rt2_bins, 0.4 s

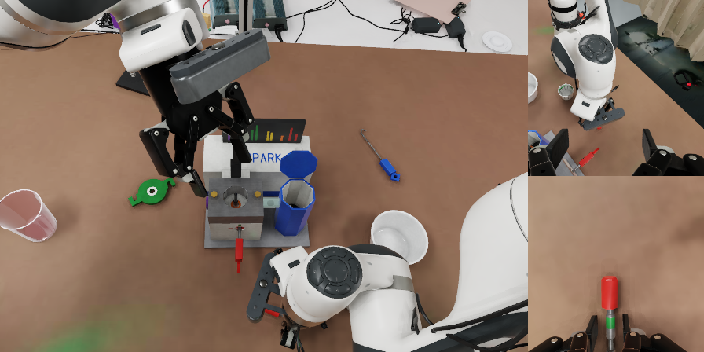R 144 -103 12, 2 5 -100, 95 -31 0, 31. L 251 30 418, -54 -40 -74, -73 66 17, 79. Camera 12 5 848, 49 -5 -87, 1 -100 7

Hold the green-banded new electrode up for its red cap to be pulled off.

0 127 128 130 129 128 127 255 128 128 128 128 128 128 23
